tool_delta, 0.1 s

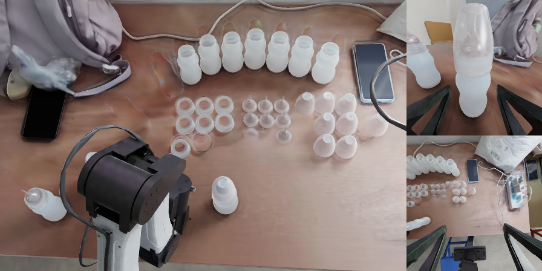R 303 528 250, 2 90 43, 99 3 -10, 98. L -274 790 277, -80 11 59, 59 -2 81, 80. Camera 839, -9 91 42, 100 10 0

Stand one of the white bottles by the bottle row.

R500500500 L500500504503501502499
